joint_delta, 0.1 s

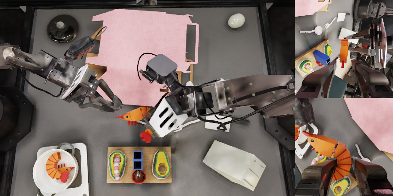R joints 5 -1 19 -7 40 56, -21 -10 176, 1 55 -84, 68 -62 -40, 24. L joints 15 -19 44 -67 36 -15, -9 74 219, -34 -79 -51, 1 -55 84, 29. Camera -107 -8 698, 24 1 -97, -1 -100 -1

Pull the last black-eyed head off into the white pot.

R504510494506497502476 L501505498499498510501
